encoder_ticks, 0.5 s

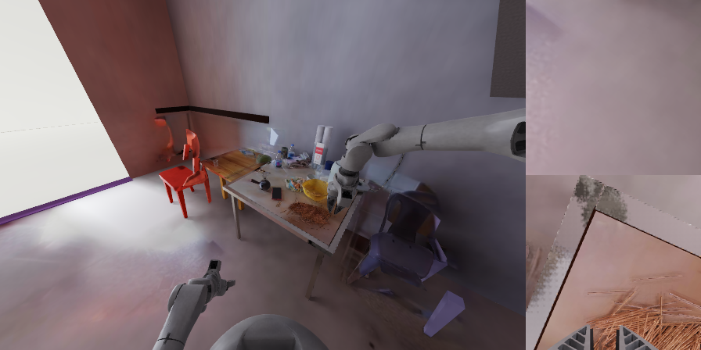R joints 64 -55 -129 -93 -15 32 58, 563 -303 164, 19 -7 -98, 33 94 0, 14. L joints 68 1 0 -103 1 55 -1, 430 234 -188, 50 1 -87, -2 -100 -2, 119. Base. Camera 41 25 660, 87 0 -50, 0 -100 0
2776,1421,577,991,1877,2408,2708,14,2818,2057,2052,878,2058,2678,2041,119,0,0,2048

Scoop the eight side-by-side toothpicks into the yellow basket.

2776,1421,577,991,1877,2408,2708,15,2818,2057,2052,878,2058,2678,2041,119,25,2,2060
